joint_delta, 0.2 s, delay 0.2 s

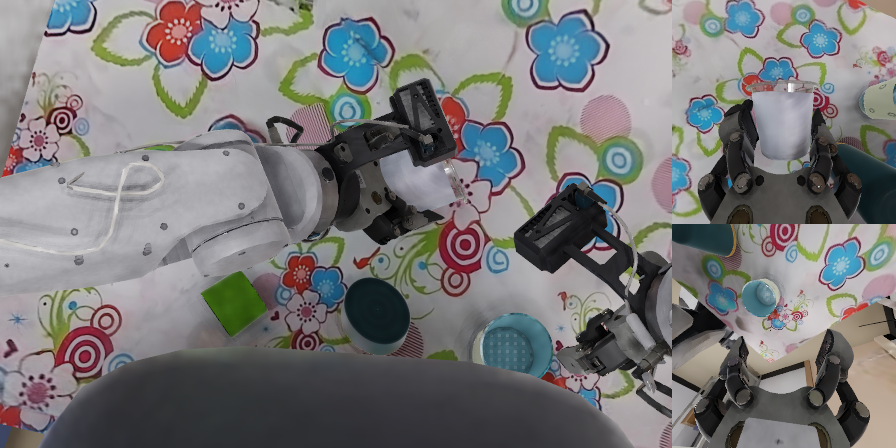R joints -9 -18 -2 -126 -11 9 70, 298 -223 157, 5 17 -98, 73 -68 -8, 98. L joints 21 -64 10 -86 25 4 -19, 427 -53 76, 33 -64 -70, -89 -46 0, 71. Camera 175 -3 1025, 21 2 -98, 11 -99 0

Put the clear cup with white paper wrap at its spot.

R500500500500500500500501 L497586507439508486516459
